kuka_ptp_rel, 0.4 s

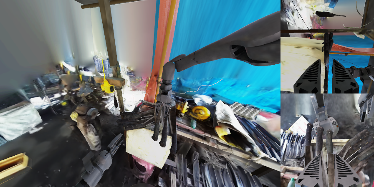R joints 74 -23 -144 -78 33 41 64, 498 -130 124, -16 6 -99, 33 94 0, 46. L joints 107 22 -8 -120 -100 20 -24, 382 158 26, 89 -45 -7, 6 -3 100, 44. Base. Camera 57 24 563, 87 0 -50, 0 -100 0

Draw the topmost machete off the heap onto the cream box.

R: PTP_REL {A1 0.89, A2 1.40, A3 -2.32, A4 0.63, A5 1.18, A6 1.27, A7 -1.13}
R: GRIP(46.7)
L: GRIP(44.4)
